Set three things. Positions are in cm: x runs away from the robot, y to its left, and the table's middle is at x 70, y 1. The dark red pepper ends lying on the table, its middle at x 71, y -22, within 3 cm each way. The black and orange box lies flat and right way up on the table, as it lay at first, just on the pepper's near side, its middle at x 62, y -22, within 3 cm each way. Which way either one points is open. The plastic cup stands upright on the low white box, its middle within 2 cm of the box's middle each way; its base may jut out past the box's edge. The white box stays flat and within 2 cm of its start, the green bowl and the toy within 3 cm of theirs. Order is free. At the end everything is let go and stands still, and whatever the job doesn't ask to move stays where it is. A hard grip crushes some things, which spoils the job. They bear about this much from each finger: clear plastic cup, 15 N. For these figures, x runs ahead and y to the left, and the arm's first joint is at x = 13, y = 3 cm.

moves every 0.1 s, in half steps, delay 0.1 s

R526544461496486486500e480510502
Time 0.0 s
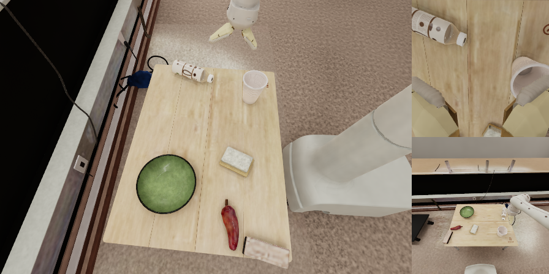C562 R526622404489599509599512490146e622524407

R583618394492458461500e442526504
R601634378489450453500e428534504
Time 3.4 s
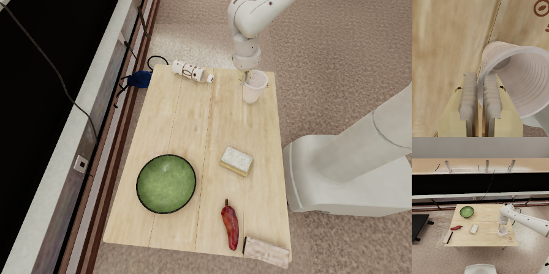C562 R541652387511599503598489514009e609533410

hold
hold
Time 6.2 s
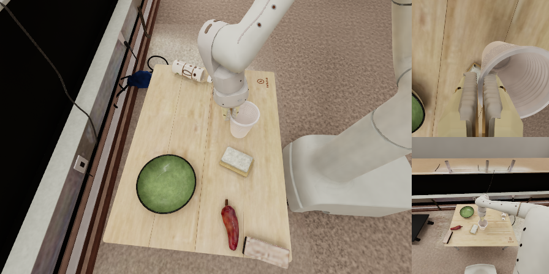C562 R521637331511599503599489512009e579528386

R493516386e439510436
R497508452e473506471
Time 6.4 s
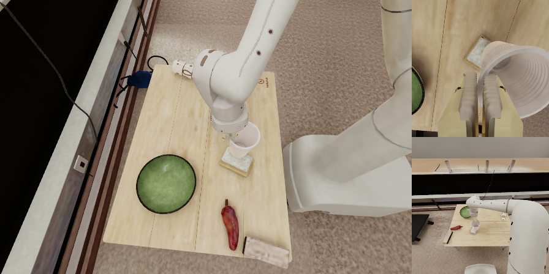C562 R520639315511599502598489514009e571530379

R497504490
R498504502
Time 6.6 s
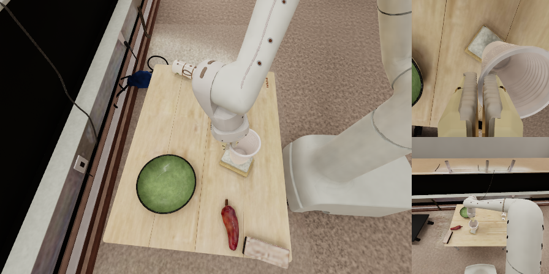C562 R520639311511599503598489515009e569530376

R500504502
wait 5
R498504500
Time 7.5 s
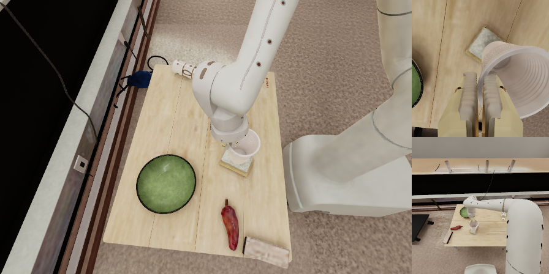C562 R519640311511599503598489514009e569530376

R500510500
R500510500
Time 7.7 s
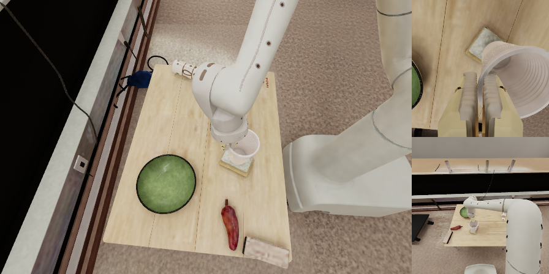C562 R519641311511599503598489514009e568531376

R500510498
R502510498
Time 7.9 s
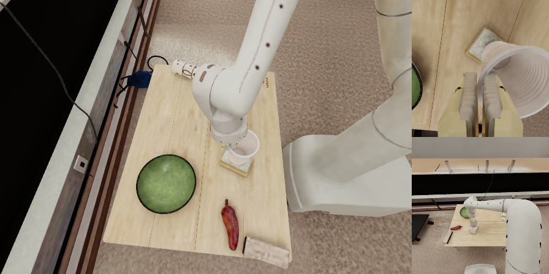C562 R519642311511599503598489514009e568531376

R502510500
R500510500
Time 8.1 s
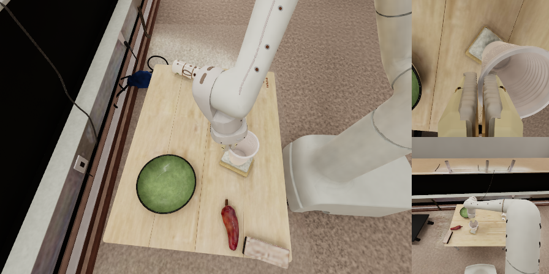C562 R520643311511599503598489514009e567532376

R500510500
R500510500
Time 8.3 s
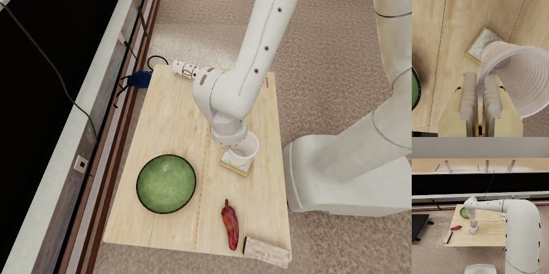C562 R519644311511599503598489514009e567532376

R500510500
R500510500
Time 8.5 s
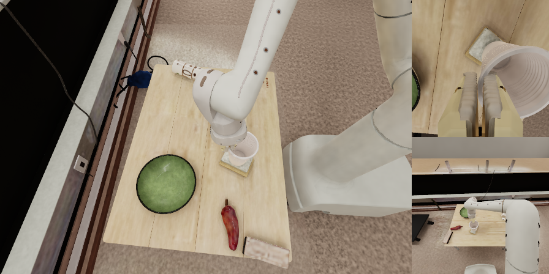C562 R519645311511599503598489514009e567532376

R500506498
R500502498
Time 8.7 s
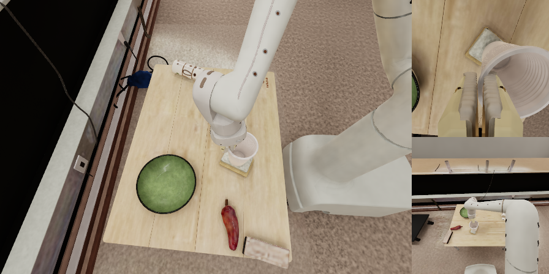C562 R519646311511599503598489514009e566533376

hold
hold
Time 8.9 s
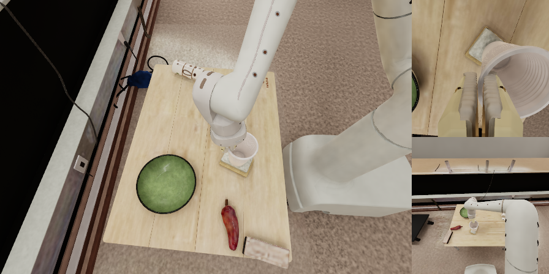C562 R519646311511599503598489514009e566533376

hold
R500498500500500500540
R500496500500500500540
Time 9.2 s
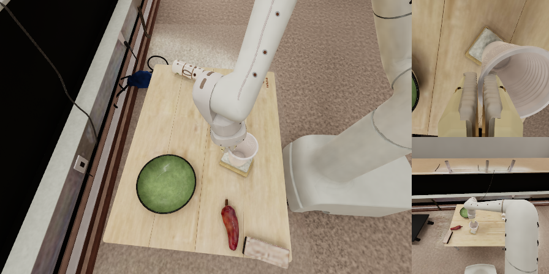C562 R519646311511599503598489514014e566533376

R500474500500500500540
R500452500500500500535
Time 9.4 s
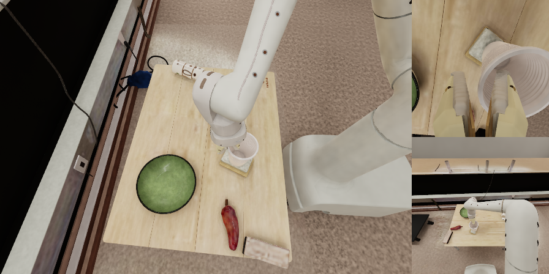C562 R520645311511599503598489514046e566532376

R500432484500500500522
R500424468500500500509
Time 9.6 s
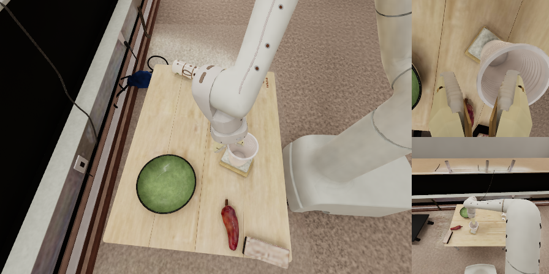C562 R520640311512599503598488514069e568530375

R501428456
R501438454
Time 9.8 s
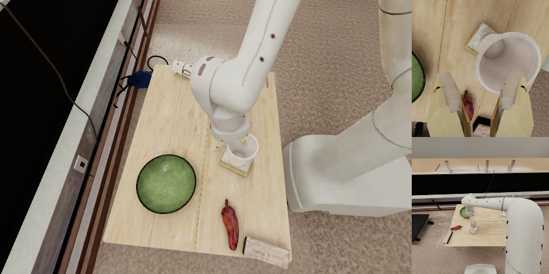C562 R520633308512599504598488514074e569528374

R501464470
R500486486
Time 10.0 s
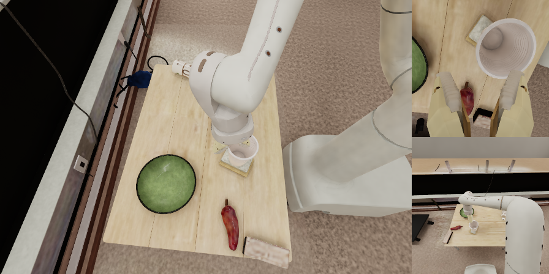C562 R520628304511599504598488514074e570526372

R502496498
R502496498
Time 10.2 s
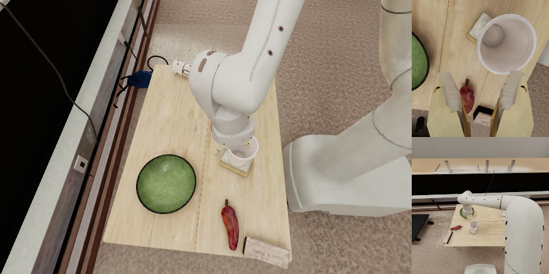C562 R520627304511599503598488514074e569526372

R502496498
hold
hold
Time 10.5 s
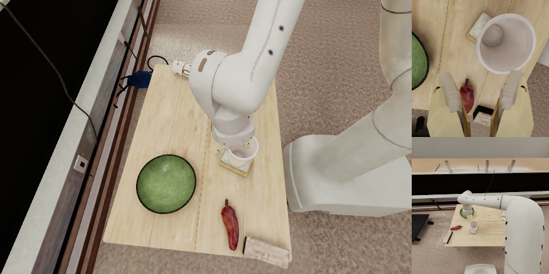C562 R520627303511599503598488514074e569526372

hold
R496516480500500502500e487508491
R486558431501500506500e449530459
R483612369501500510500e408558418
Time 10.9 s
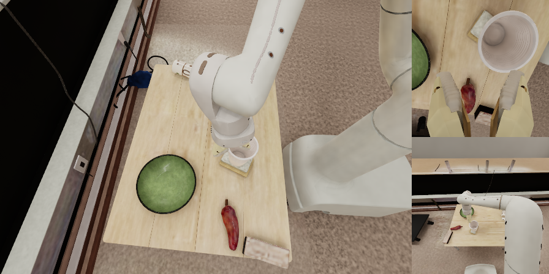C562 R518629300509599503599490513074e567527370

R498648323499498510500e388580380
R521656310497496508500e392586363
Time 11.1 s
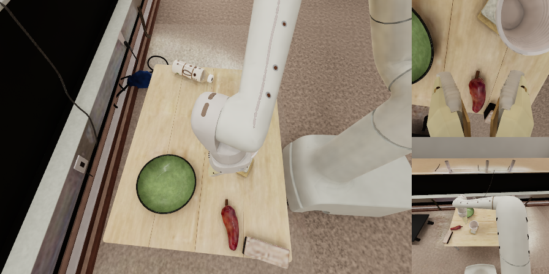C562 R516641286505600503599495511074e558533361

R538638333498494504500e415578371
R536594391498494502500e447556407
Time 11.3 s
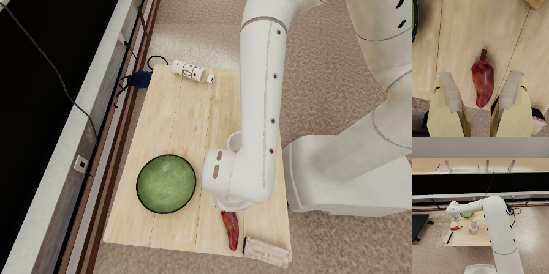C562 R518655267501600502599498512074e549541349

R519544454e479526458
R503512494
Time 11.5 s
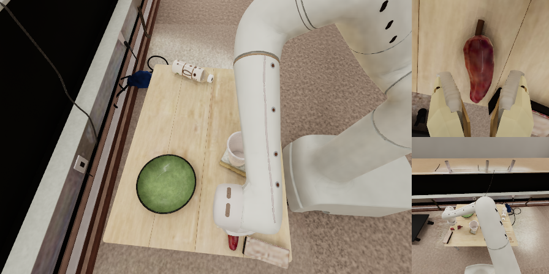C562 R521663258501600501599499514074e544546341

R498504502
R498504502
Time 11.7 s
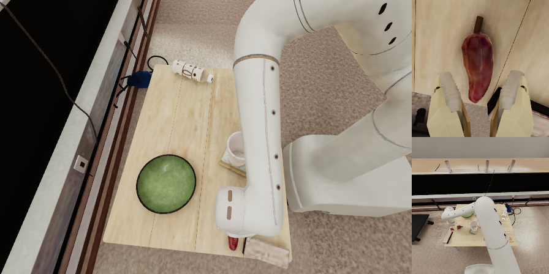C562 R521663258501600501599499514074e544546340

R498504502
R498504502
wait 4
R500508500500500500511
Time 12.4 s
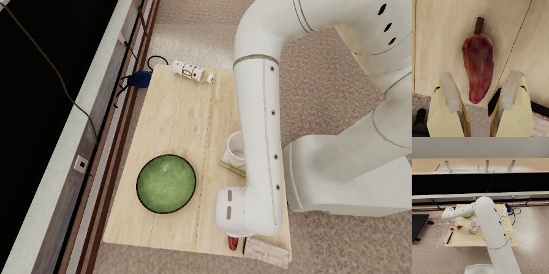C562 R521664258501600501599499514074e544546340

R500516500500500500511
R502520500502500500506
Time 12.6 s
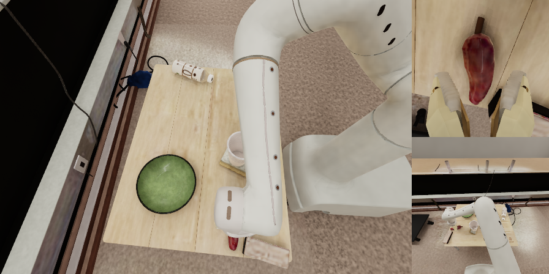C562 R521665258501600501599499514081e543547340

R502518500
R502516500
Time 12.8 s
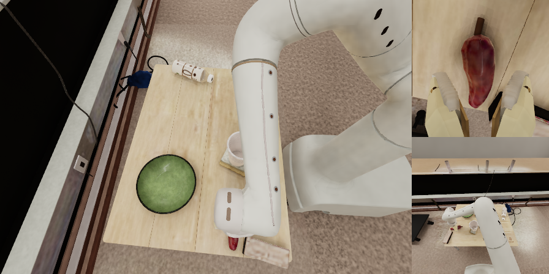C562 R521667258501600501599499514084e543548339

R500514500
R500514500
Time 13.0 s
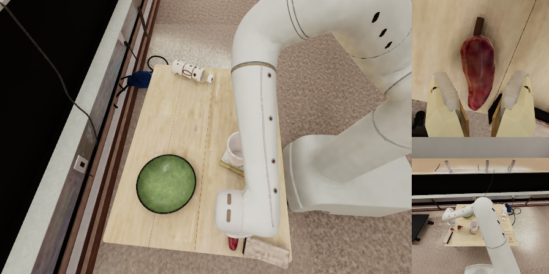C562 R521668258501600502599499514084e542548339

R500512500
R500510500
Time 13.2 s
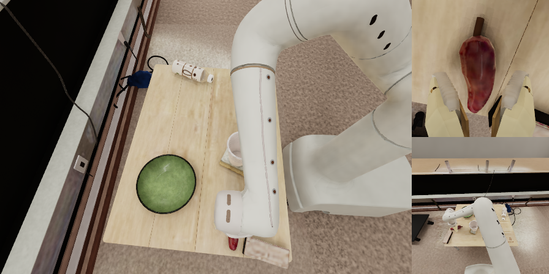C562 R521669258501600502599499514084e542549338

R500510500
R500510500
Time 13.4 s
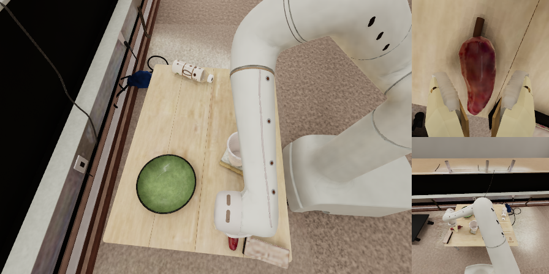C562 R521670258501600502599499514084e542550338

R500510500
R500510500
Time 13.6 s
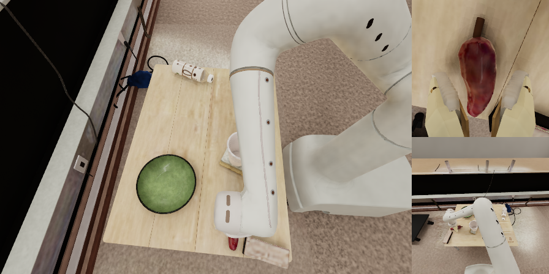C562 R521671258501600502599499514084e541550338

R500510500
R500510500
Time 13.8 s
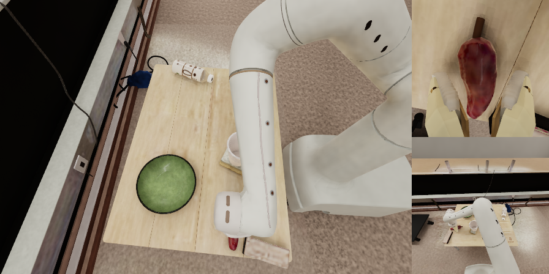C562 R521672258501600502599499514084e541551338

R500510500
R500510500
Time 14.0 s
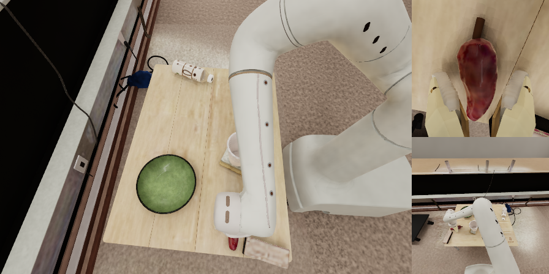C562 R521673258501600502599499514084e541551338

R500508500
hold
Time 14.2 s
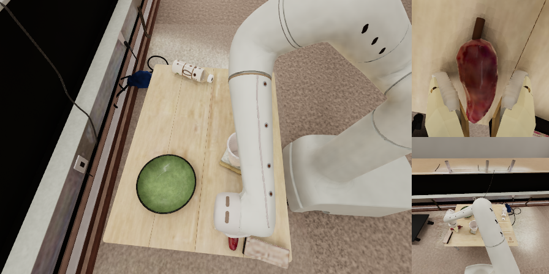C562 R521674258501600502599499514084e541552337

hold
hold
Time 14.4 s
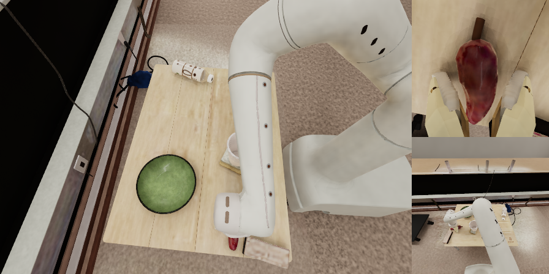C562 R521675258501600502599499514084e540552337

hold
R500500500500500500460
R500500500500500500460
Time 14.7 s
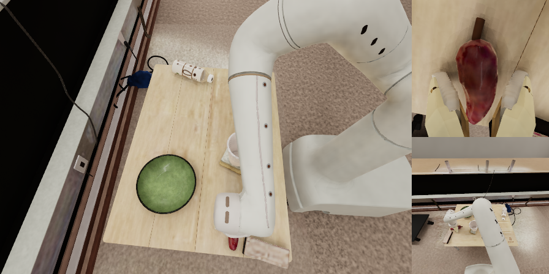C562 R521675258501600502599499514078e540552337

R500500500500500500460
R500500500500500500460
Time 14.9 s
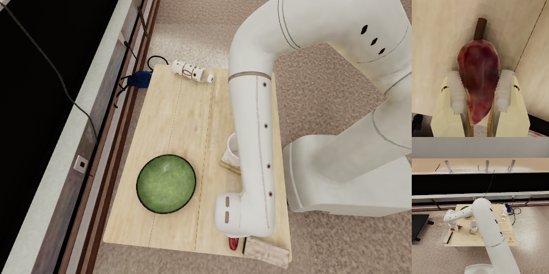C562 R521675258501600502599499514050e540552337

R500500500500500500460
R500500500500500500460
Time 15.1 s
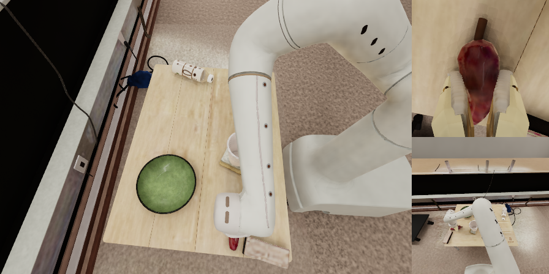C562 R521675258501600502599499514047e540552337

R500500500500500500460
R500486500
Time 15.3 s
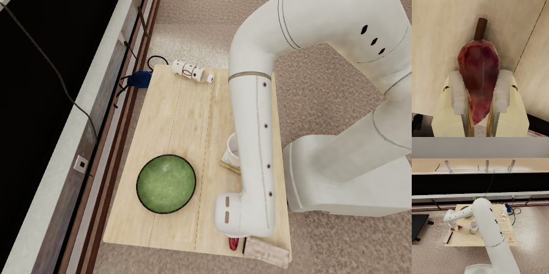C562 R521675258501600502599499514047e541552337

R500472500
R500450498
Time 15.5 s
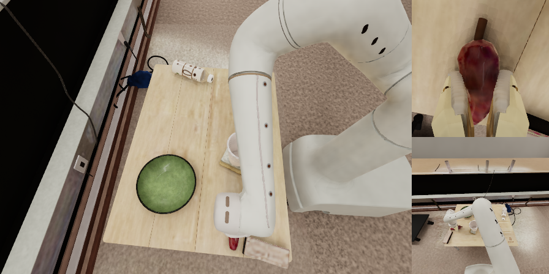C562 R521673258501600502599499514047e541551337

R500436500
R498410498
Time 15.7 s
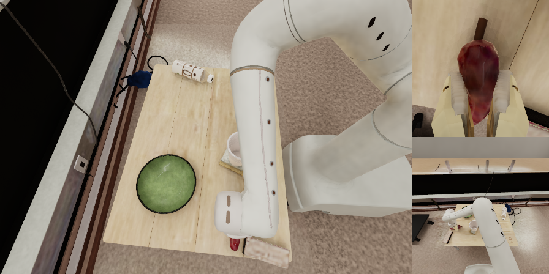C562 R522669258501600502599499514047e542549338

R498392498
R496382496
